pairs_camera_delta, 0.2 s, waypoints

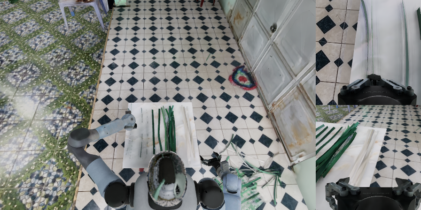R 349 348 1278, -24 -31 92, 96 -22 18, 103. L -213 197 1481, -4 31 95, 99 -9 7, 2. Camera 1385, 1 -54 -84

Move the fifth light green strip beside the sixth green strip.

L: position x=+3 y=-3 z=-2 rotation rx=+0.2 ry=+0.4 rz=-0.2 grip=-2
